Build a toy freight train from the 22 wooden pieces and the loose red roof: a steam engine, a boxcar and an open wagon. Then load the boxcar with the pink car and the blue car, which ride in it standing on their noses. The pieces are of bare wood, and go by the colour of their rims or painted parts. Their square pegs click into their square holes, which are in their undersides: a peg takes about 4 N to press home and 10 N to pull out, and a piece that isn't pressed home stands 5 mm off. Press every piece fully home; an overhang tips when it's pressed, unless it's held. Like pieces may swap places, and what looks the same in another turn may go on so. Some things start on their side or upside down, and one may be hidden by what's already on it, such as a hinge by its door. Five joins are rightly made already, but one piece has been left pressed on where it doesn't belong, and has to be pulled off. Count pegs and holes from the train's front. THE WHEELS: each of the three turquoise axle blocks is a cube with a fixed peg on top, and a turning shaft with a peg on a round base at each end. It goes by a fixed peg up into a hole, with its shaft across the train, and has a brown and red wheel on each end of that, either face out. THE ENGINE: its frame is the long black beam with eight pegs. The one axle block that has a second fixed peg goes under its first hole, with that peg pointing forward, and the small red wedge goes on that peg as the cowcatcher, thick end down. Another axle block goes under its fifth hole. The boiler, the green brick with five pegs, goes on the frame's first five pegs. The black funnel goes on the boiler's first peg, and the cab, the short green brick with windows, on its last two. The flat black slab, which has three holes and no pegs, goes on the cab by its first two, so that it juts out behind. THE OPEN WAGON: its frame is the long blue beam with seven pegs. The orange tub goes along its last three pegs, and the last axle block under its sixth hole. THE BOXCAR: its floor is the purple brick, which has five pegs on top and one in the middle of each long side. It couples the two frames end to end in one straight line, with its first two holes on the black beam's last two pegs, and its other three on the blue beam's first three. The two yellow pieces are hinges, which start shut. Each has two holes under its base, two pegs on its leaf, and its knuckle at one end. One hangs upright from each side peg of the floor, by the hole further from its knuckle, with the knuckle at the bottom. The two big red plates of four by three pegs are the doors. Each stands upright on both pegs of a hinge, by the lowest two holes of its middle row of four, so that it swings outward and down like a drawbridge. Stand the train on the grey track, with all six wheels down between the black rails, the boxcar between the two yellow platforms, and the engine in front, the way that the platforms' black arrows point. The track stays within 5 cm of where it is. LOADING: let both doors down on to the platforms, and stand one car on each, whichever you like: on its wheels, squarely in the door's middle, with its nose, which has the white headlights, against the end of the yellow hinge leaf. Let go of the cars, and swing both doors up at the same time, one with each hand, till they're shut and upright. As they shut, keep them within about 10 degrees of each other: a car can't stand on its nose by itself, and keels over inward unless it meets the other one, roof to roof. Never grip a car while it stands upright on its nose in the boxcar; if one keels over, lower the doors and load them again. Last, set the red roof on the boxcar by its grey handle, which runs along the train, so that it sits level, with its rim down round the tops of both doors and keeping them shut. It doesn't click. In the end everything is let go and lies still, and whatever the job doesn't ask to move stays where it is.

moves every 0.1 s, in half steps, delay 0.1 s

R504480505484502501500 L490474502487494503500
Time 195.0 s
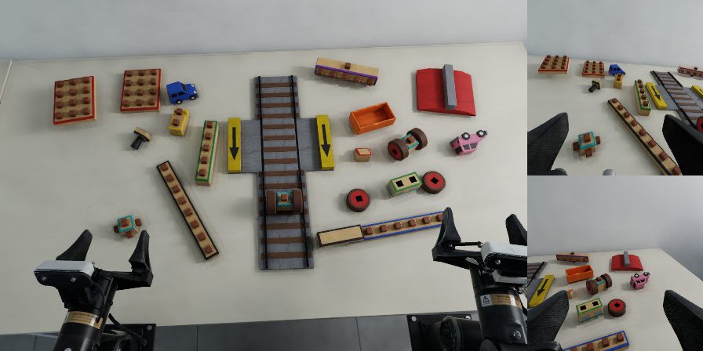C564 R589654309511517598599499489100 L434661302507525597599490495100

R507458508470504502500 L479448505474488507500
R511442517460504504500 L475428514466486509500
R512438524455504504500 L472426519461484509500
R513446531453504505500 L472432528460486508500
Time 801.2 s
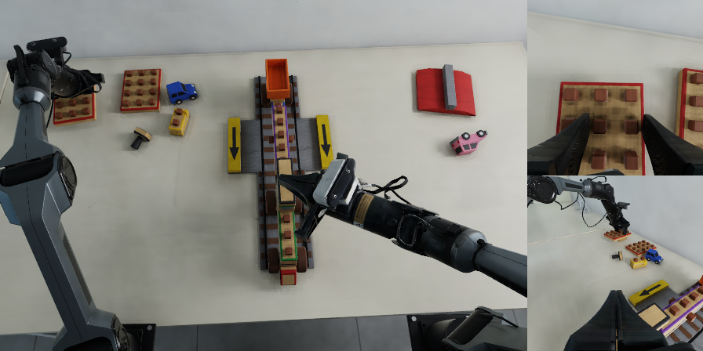C564 R505653324416527547548499588000 L386690403490586550598500519057

L499500502501500498460
L497500501500500500460
L497500501500500500460
L497500501501498498460
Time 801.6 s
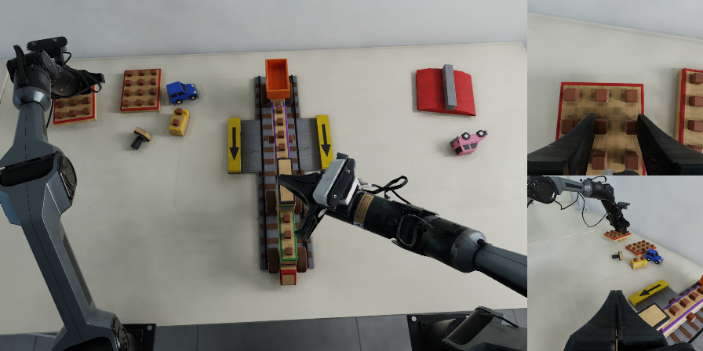C564 R505653324416527547548499588000 L386689403491586550598500518045

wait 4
L507458499
L518414500
L545410501
L567420501
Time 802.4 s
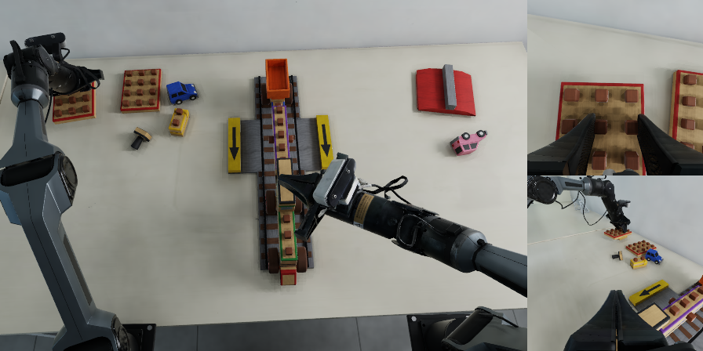C564 R505653324416527547548499588000 L390682404492587549598498519045

L581440499503502504490
L586452495
L582456490
L579454491503500506490
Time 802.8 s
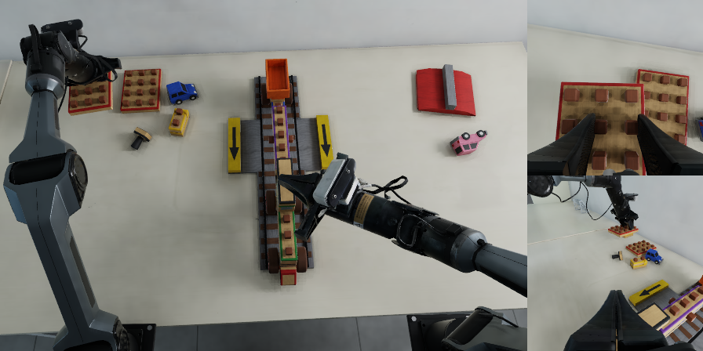C564 R505653324416527547548499588000 L405678403494588548598498517045

L575452489506500505490
L576452488508500506490
L577454486509500505490
L549462492507500504490
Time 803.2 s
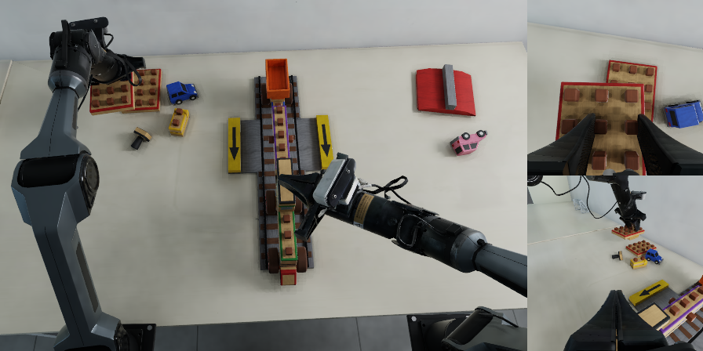C564 R505653324416527547548499588000 L419674400493587548599498516045

L548464486507500504490
L555466481506502505490
L564466477506500505490
L576466474507502504490
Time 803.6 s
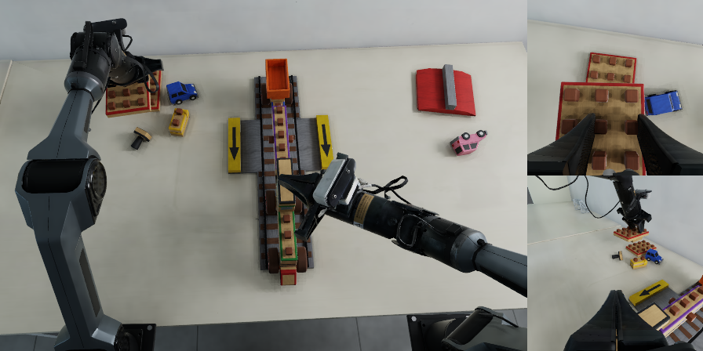C564 R505653324416527547548499588000 L427673397493588548599499516045

L579468469507504504490
L576470467507504504490
L544472480507502504490
L543476477507502504490
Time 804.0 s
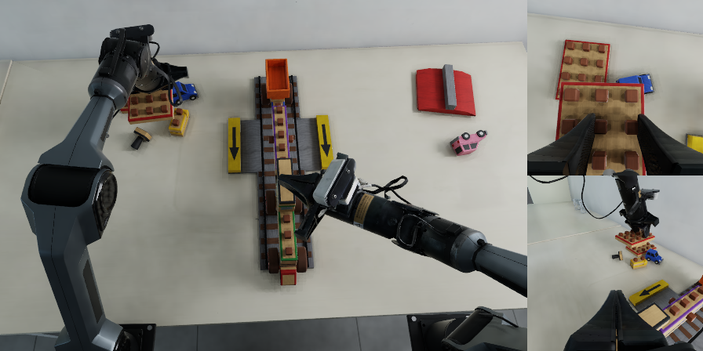C564 R505653324416527547548499588000 L442671391495587548599499513045

L551478470507502504490
L559478460507502504490
L547478475508504502490
L546480472508504502490
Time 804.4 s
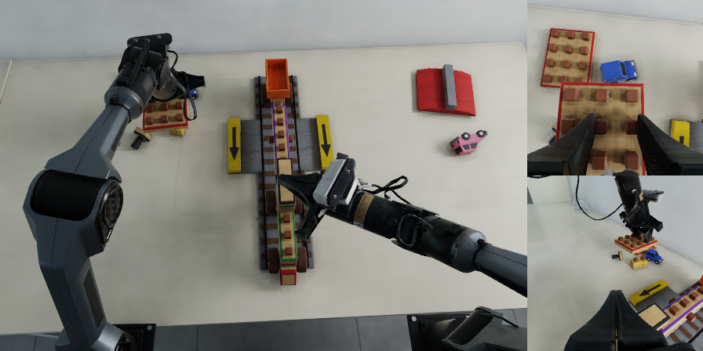C564 R505653324416527547548499588000 L451672385495587548599499511045

L548484464508504502490
L554486456507504504490
L542484470507504504490
L542486467507506504490
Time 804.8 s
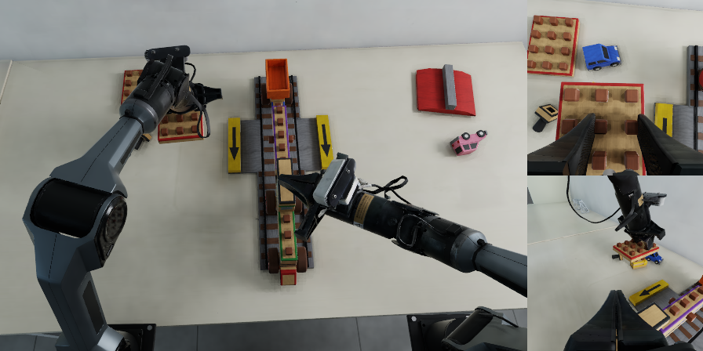C564 R505653324416527547548499588000 L459673378496587548600500510045

L543490459506506501490
L549494449505506503490
L538490466506506501490
L534498466506506501490
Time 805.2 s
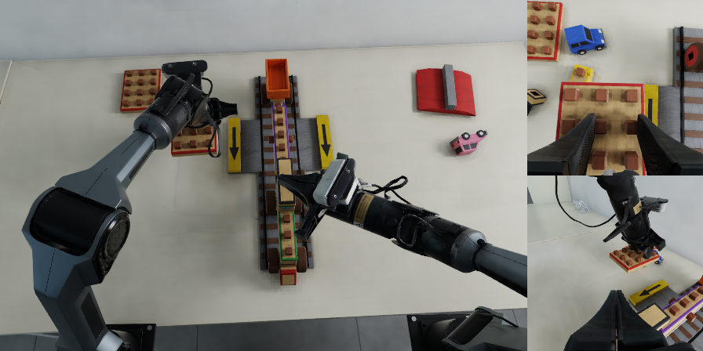C564 R505653324416527547548499588000 L467675370497588548600500506045

L535508459506506501490
L535516453505506503490
L527528469505506503490
L514530489508504502490
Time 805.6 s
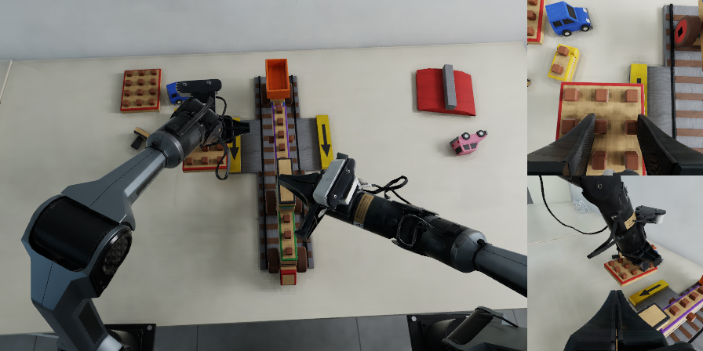C564 R505653324416527547548499588000 L473680362498588548600500504045

L503528504508502502490
L498528508506502501490
L496524507
L497518505
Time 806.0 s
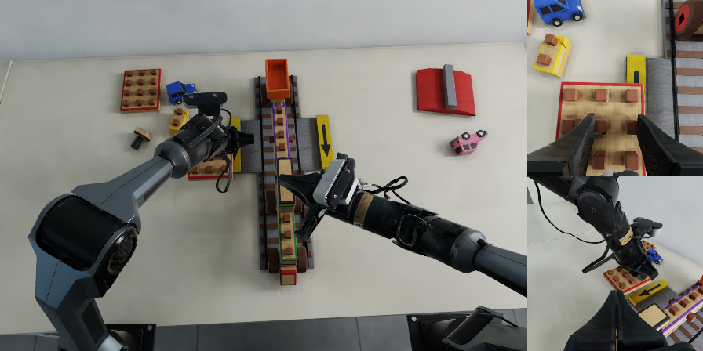C564 R505653324416527547548499588000 L473686362499587549600499504045

L497514505
L495512506
L495512506
L495510504
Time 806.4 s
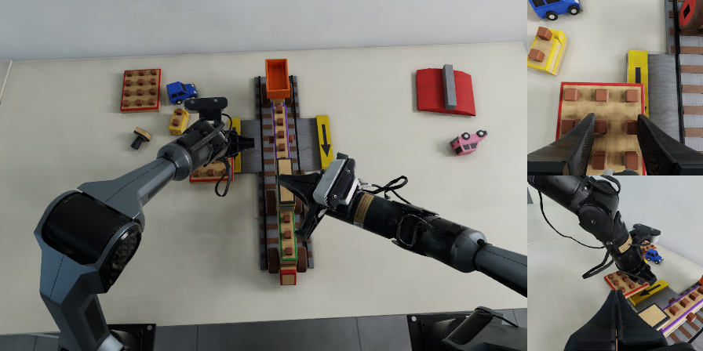C564 R505653324416527547548499588000 L473689363499587549600499504045

L497510505
L497504505
L495502504
L495502502
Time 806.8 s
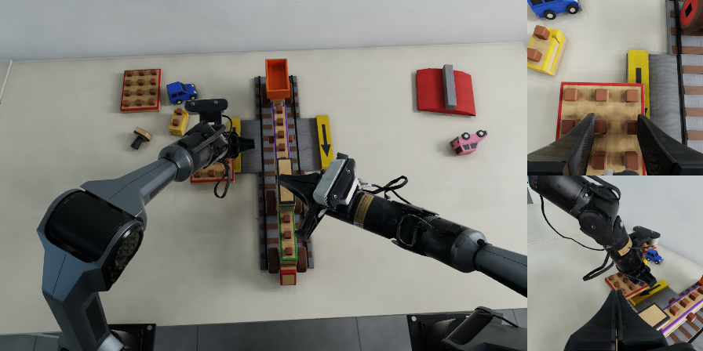C564 R505653324416527547548499588000 L473689363499586550600499504045

L495502502
L496502500
L496502500
L495502502
L495502502
L496502500
L496502500
L496502500
L495502502
L496502500
R500500500500500500540 L495502502501502503514
R500500500497502501540 L495502502501500503513
R500500500497502501540 L495502502501500503511
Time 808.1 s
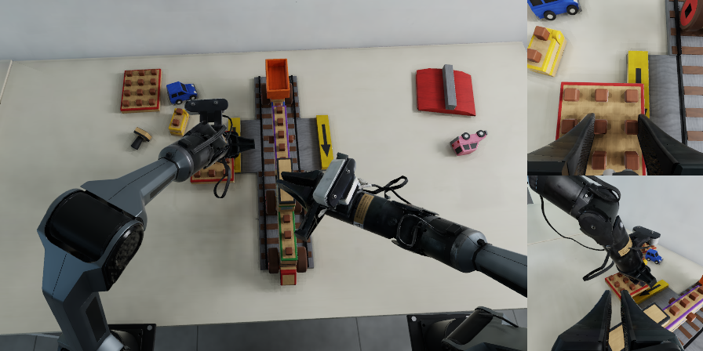C564 R505652324416526547548499588038 L473689363499586551600499503057

R500500500498500499527 L494502499
R498502499498500499513 L494502499
L494502499
L490474493
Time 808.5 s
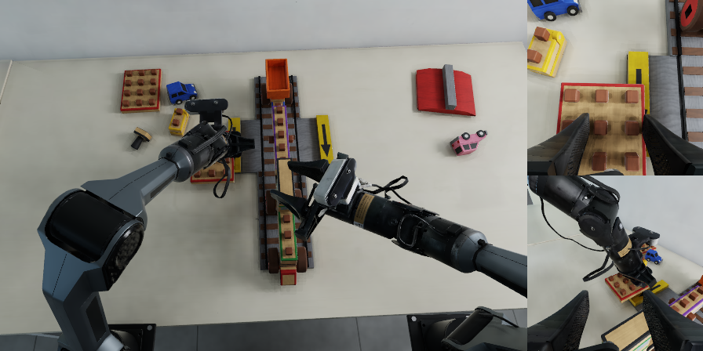C564 R505652324416526547548499588057 L473690363499586551600499504057

L486444484498502504500
L481424476495502504500
R483504525495506493500 L457438474490504506500
R469506551490512488500 L434460475486508506500
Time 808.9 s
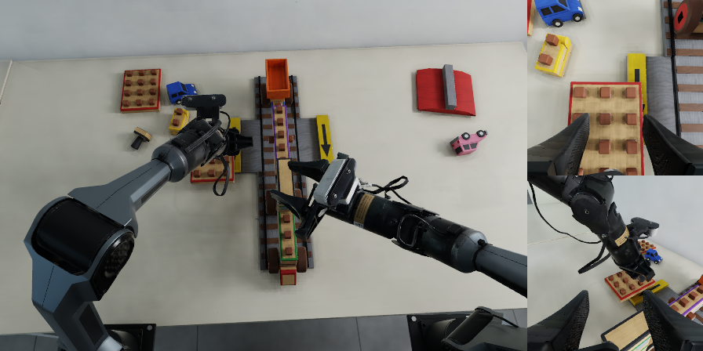C564 R505652325416527548549499587057 L471681361499587550600500502057

R456510572487516486500 L414478474482510509500
R467514555488514489500 L431488476485508508500
R467516555486516488500 L434490466485512503500
R462516561485520485500 L431488460482516500500
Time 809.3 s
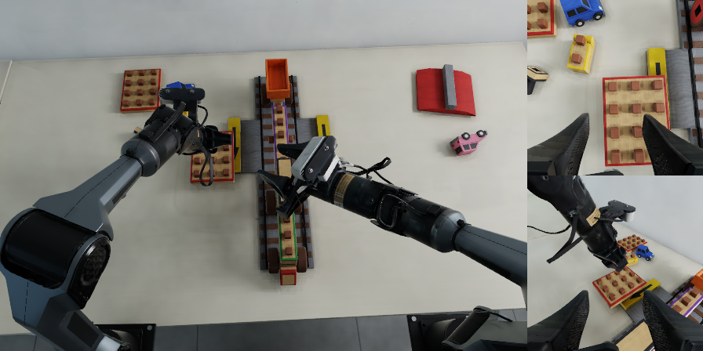C564 R498653336424537553557500582057 L459678357500590543600502495057

R453516573483524485500 L421486452480522499500
R469514551488518489500 L444490464485516499500
R468516549486520488500 L449488460489520494500
R460518556484524487500 L448482453489524490500
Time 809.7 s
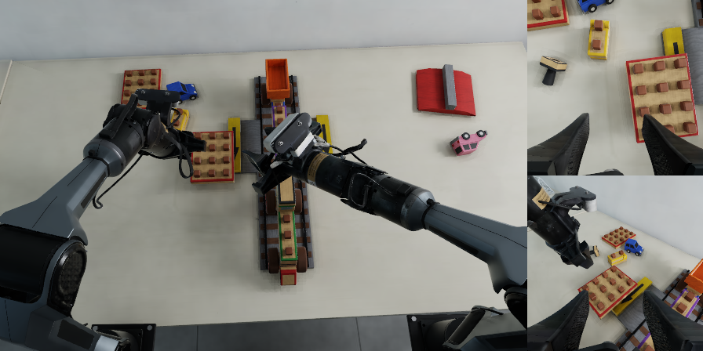C564 R492654346433546559567501575057 L449676352506593536599499485057

R459516553486524488500 L450480454491526491500
R458518555484530487500 L453472451497532487500
R453520557482538486500 L457466448502536483500
R450522553483544485500 L465458450510540480500
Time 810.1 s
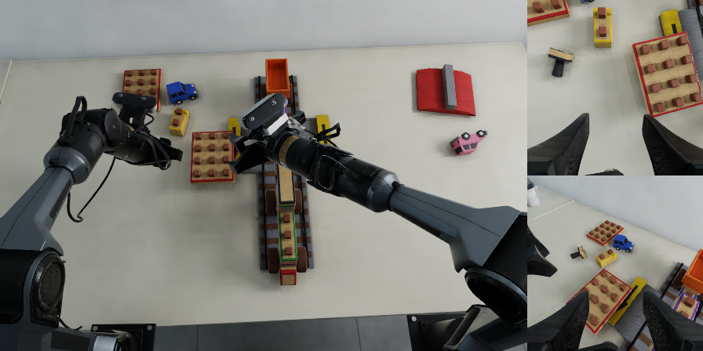C564 R486656354445554564577503564057 L441672347517593534596492472057

R455524544483546485500 L471454456517540480500
R462528530484546487500 L481450463525538482500
R467530521483546489500 L484448469531536484500
R474532507484548492500 L489446474533534488500
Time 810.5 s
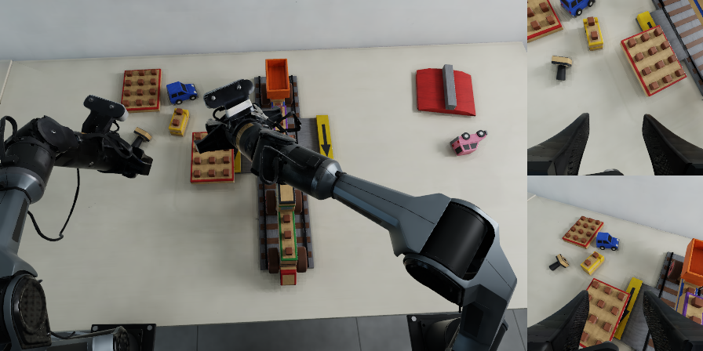C564 R477659361466563570591502542057 L435664342533585541587489453057

R478532495484548492500 L490444477537532490500
R483538480486550493500 L492446480538528492500
R489542469486550493500 L493446483537524494500
R496552482489536494500 L499462488524516497500
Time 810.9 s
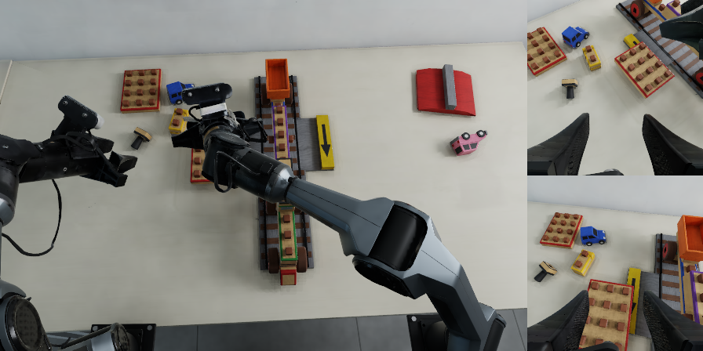C564 R473663359487569571599502516057 L432656340542574553580498440057

R502556496494522495500 L506478489513510497500
R503554511497512496500 L509492491505506496500
R505544516499510497500 L510496489500506496500
R506530514501508498500 L509496491500504496500
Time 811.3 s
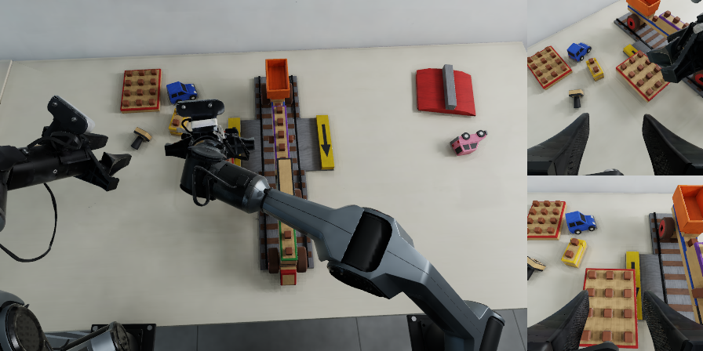C564 R472672357495572569600500507057 L431654340543571556578502437057

R505522516 L509496491
R507518517 L509496491
R506518519 L509496491
R506518519 L509496491
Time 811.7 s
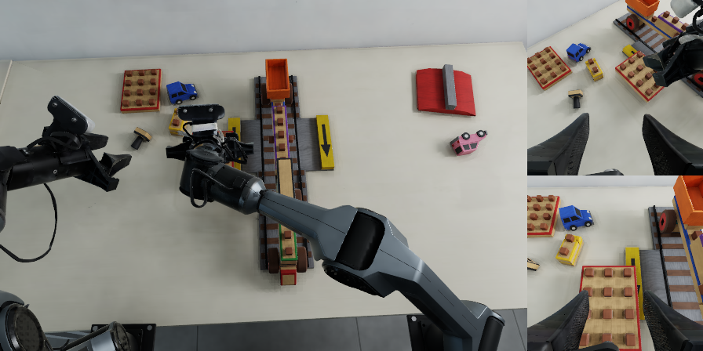C564 R472675357496572569600500505057 L431654340544571556578502437057

R504520518 L509496491
R504522518 L509496491
R505520516 L508496493
R504516513 L505498496
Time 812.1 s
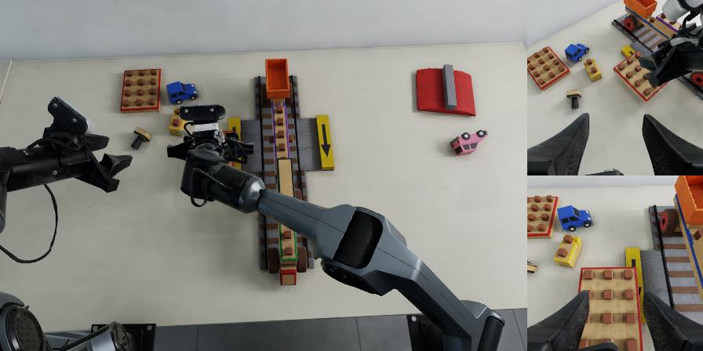C564 R472677359496572570600501505057 L432653339545570555577500437057

R505512512
R505508512
R505506512
R506506510
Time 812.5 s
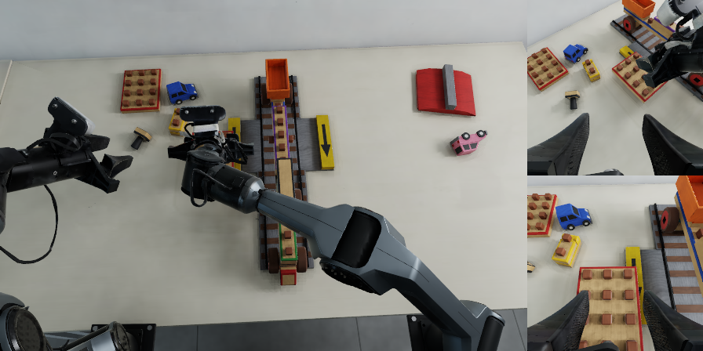C564 R472678359496572570600501504057 L432653339545570555577500436057

R506506510
R505506512
R505504512
R505504512
R505504512
R505506512
R503504511
R504504509
R503504506
R503502506
R503504506
R502504505
R502504505
R503504506
R503504506
R503504506
R503504506
R503504506
R502504505
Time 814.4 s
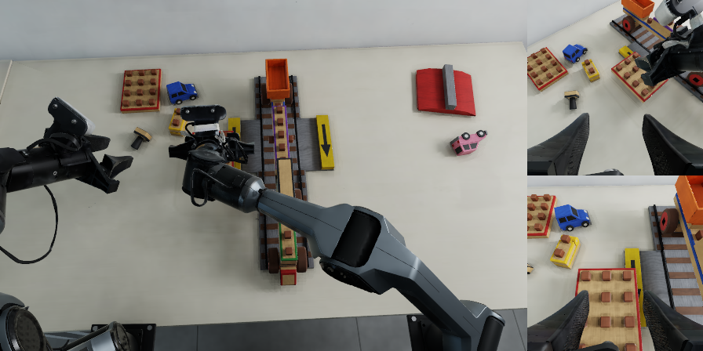C564 R472678360497571570600500505057 L432653339545570555577500436057

R503504504
hold
hold
hold
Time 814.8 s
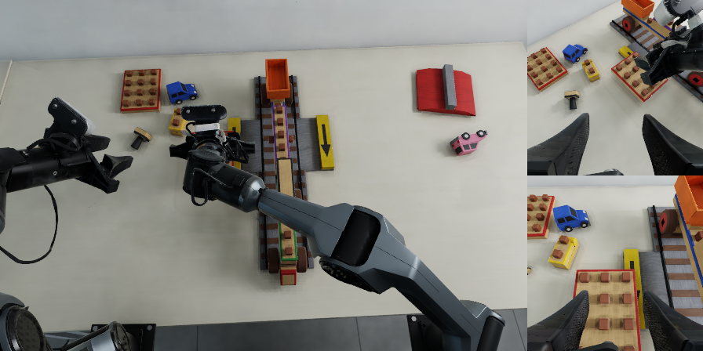C564 R473678360497571570600500504057 L432653339545570555577500436057

R500520504
R498534508
R499542511
R499532506
R499524506
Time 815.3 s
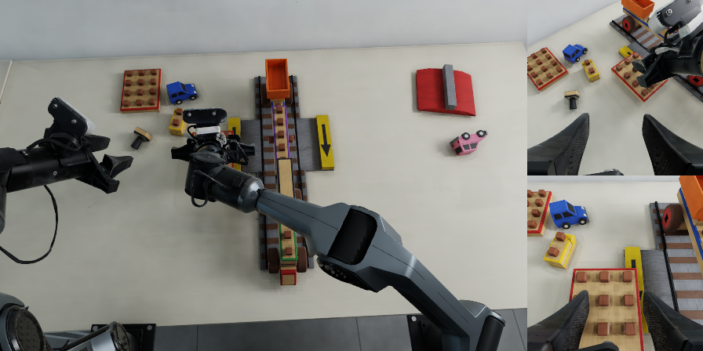C564 R473684361497571570600500504057 L432653339545570555577500436057

R499518506
R498518508
R498518508
R499518506
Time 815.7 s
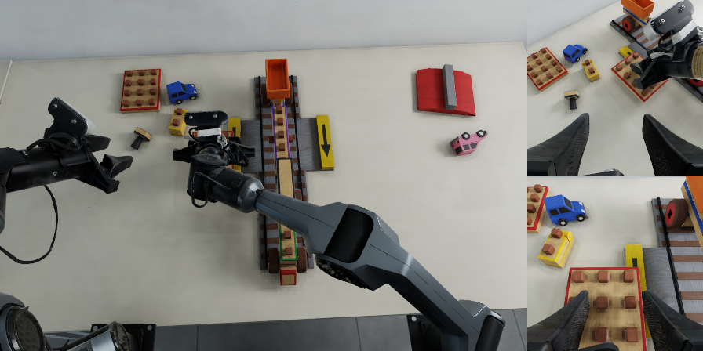C564 R473687362497571570600500505057 L432653339545570555577500436057

R499516506
R498514508
R497508505
R498504504
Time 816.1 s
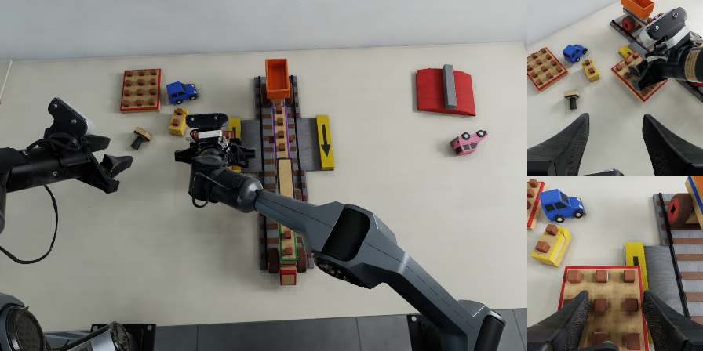C564 R473690363497571570600499505057 L432653339545570555577500436057

hold
R497496501
R497496501
R497496501
R497496501
R497496501
R497496501
R497496501
R497496501
R497496501
hold
